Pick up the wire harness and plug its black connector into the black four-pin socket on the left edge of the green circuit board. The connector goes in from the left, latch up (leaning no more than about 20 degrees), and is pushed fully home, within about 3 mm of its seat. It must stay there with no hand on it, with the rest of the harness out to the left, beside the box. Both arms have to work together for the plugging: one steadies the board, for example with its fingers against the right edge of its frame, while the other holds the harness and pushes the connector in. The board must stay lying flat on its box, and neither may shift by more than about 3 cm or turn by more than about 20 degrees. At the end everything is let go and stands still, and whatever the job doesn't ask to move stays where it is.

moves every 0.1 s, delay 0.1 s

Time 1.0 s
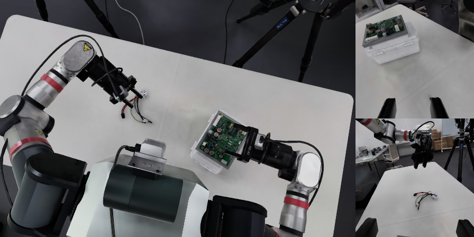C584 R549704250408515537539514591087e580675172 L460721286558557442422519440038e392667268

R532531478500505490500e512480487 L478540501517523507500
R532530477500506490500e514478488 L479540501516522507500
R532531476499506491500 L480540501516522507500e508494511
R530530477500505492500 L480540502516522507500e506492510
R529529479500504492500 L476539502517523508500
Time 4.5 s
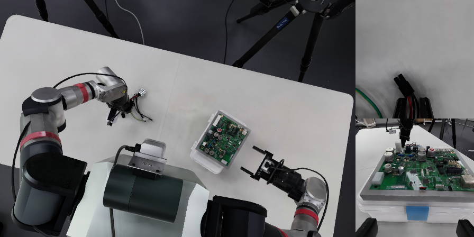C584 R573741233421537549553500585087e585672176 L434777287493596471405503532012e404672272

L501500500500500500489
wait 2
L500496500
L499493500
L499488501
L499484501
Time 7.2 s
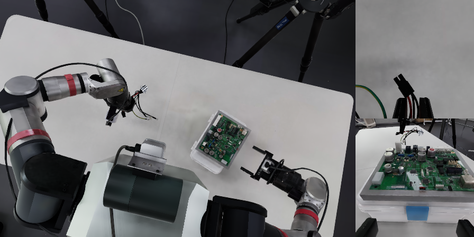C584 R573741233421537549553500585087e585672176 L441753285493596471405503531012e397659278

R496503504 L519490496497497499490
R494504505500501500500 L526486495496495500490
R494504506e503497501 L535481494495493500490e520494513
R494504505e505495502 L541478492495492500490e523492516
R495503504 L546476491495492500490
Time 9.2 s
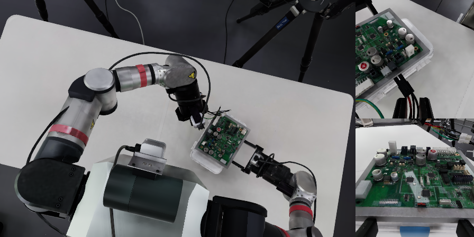C584 R565744239422537551554499584087e586671177 L520730266522574436407496463012e450659283

Re505496503 L504512499506501508490e520490497
Re505496504 L502513500505501507490e519492496
L500512502505501506490
L501510500504500505490
L501508500503500504490
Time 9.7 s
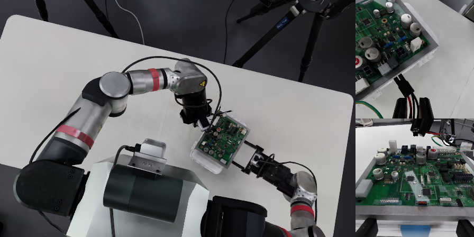C584 R565744239422538551554499584087e587670177 L521736266512581443408487462012e458658280

L501506500502501503490
L500502500
hold
hold
hold
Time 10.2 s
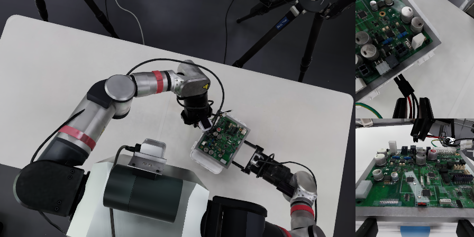C584 R565744239422537551554499584087e587670177 L521737266510582444408486463012e461658279

hold
L501502498
L502504497
L503506495
L504507494
L503506495
L503504496500501499490
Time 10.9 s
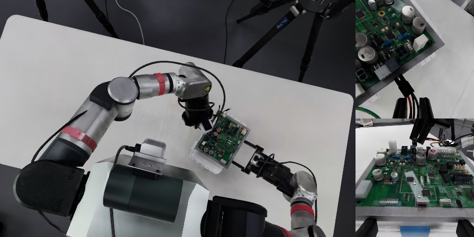C584 R565744239422537551554499584087e587670177 L522739264510582444408486463012e462659277

L501503497
L501501498
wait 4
L501500498
L502500498
L503500497
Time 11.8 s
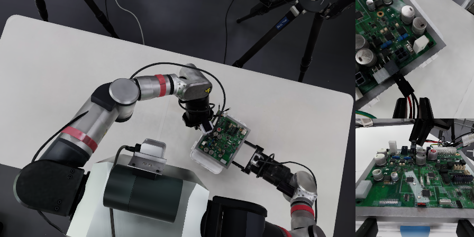C584 R565744239422537551554499584087e587670177 L523740263510583444408487464012e463659277

L503500498
L503500498
L503500498
L503499499
L503498500
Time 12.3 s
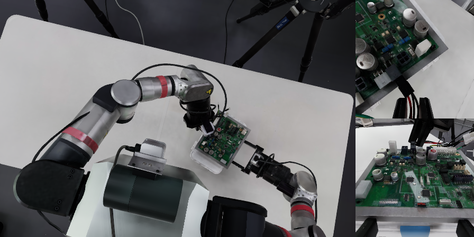C584 R565744239422537551554499584087e587670177 L524740262510582444408486464012e464659276

L502497499
L501498497e501494503
L501500497e502494502
L501501498
L502501500
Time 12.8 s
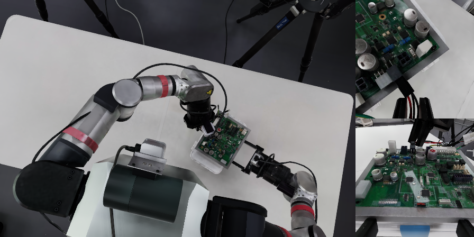C584 R565744239422538551554499584087e587670177 L524740262510583445408487463012e464658276

L504500501
L503499501
L503497501
L503498500
L503499498
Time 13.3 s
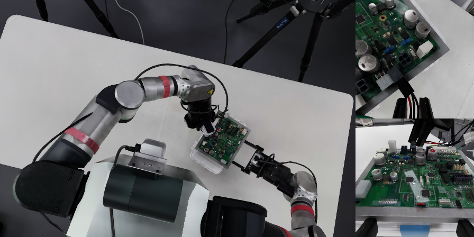C584 R565744239423538551554499584087e587670177 L524740262509583444408486464012e465658275

L502500498
L502499498
L502499499
L502499499
L502499499
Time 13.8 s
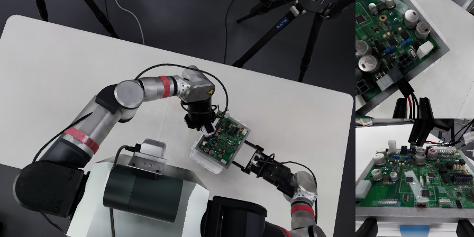C584 R565744239423538551555499584087e587670177 L525740262509582444408486464012e466658275

L502499499
L502499499
L502499499
L502499499
L503499498
L503499498
L503499498
L503499498
L507498496498500499490
L507497495
L508497494
L507497494
L508497494
L508497494498500499490
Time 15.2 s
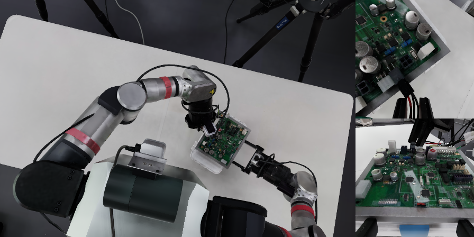C584 R566744239423538551555499584087e587670177 L525740262509582444408485464012e467658274

L508496494
L507496494498500499490
L507496494498500500490
L506496494500499501490
L507497493502500501490
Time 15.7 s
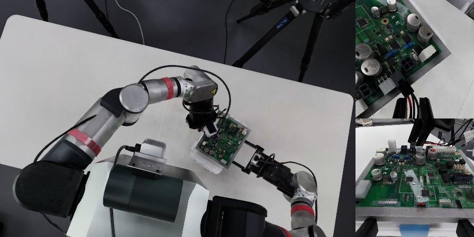C584 R566744239423538551555499584087e587670177 L526740261508582444409483463012e469658273

L507497493
L507497494
L506497494
L507497494
L507497493
L500500500500500500490
hold
L500500500
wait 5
R500499500
R501499499
R504499498 L500499500500500500514
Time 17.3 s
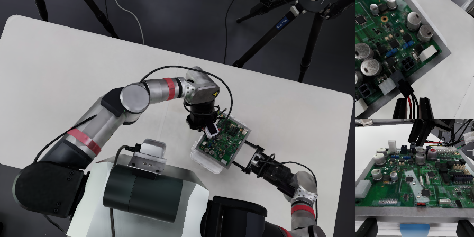C584 R566744238422537550554499584087e587670177 L526740261506583445409483463012e469657273

R506499497 L500499500500500500511
R509499496 L500500501500500500508
R511498494 L499500502
R512495494 L499496500
R512492494 L498492501499501499500
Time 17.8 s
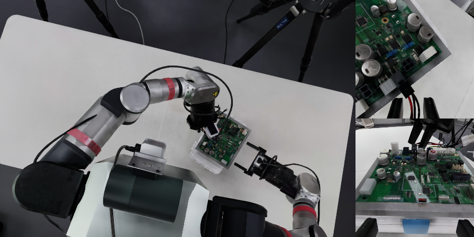C584 R568742237422537551554499584087e588668177 L526739261506583445409483463021e468657274

R511489494e509486498 L498486502499503497500
R510488495e510484497 L497480502498504497500
R508490494 L493475506497505496500
R507491494 L489474511497506495500
R508492496 L488477513497506495500
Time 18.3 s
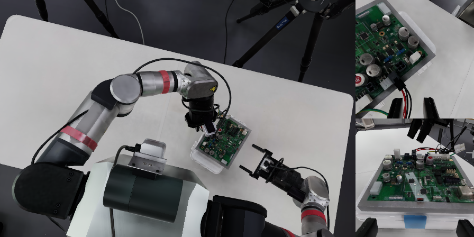C584 R572736235422536551554499584087e591663176 L523729263507580441405488471021e463652280

R507494497 L489479512497505496500e490485511
R505495497 L491485509498503497500e494486508
R505496497 L493491508500503499500
R504499498 L496496503
R503500499 L499499502
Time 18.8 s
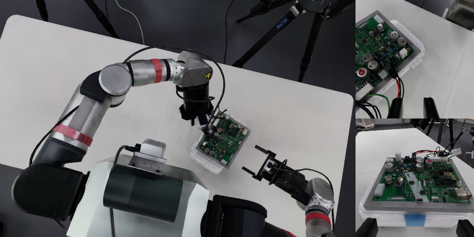C584 R573734234422537551554499584087e592661174 L519722267507578438403491478021e460648284

R503501499
R503501499
R503501499
R502500499
hold
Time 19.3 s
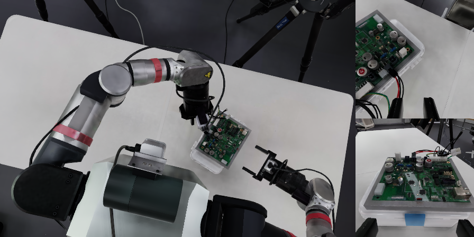C584 R574734234422537551554499584087e592661174 L519722267507578438403491478021e460647284

hold
hold
hold
hold
hold
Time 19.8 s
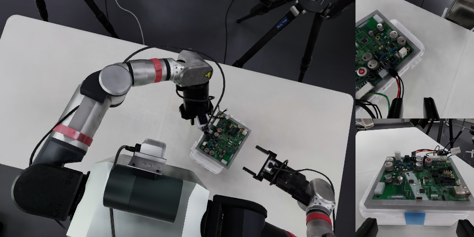C584 R574734233422537551554499584087e592660174 L519722267507578438403491478021e460647284

hold
hold
hold
hold
hold
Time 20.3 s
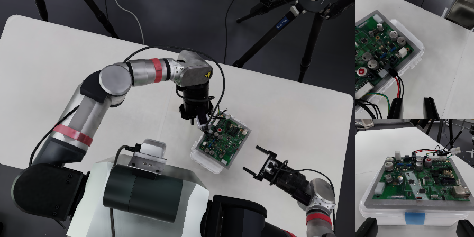C584 R574734233422537551554499584087e592660174 L519722267507578438403491478021e460647284

hold
hold
hold
hold
hold
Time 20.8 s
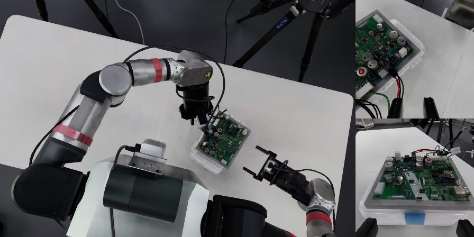C584 R574734233422537551554499584087e592660174 L519722267507578438403491478021e460647284

done
